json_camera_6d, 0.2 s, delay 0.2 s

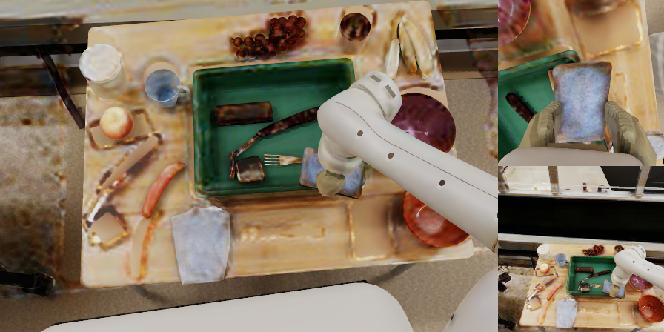R 157 11 1185, 0 31 95, -23 93 -30, 64. Camera 1250, 0 -31 -95
{"arm": {"position": [0.157, 0.011, 1.185], "rotation": [0.973, 0.219, -0.072, -0.230, 0.927, -0.297], "gripper": 0.064}}

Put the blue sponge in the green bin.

{"arm": {"position": [0.151, -0.007, 1.197], "rotation": [0.983, 0.175, -0.058, -0.184, 0.936, -0.300], "gripper": 0.023}}
